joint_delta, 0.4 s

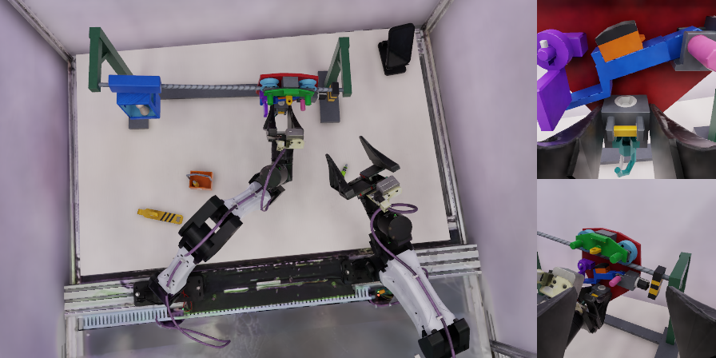R joints 19 40 25 40 -4 1, 282 -193 365, 83 36 43, 40 -92 1, 86. L joints -51 129 77 81 -41 28, 451 -62 235, 93 -11 34, -6 -99 -13, 38. Camera 40 21 1391, 19 -3 -98, -10 -99 1

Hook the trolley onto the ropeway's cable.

R500500500500500500501 L500503502503502504515
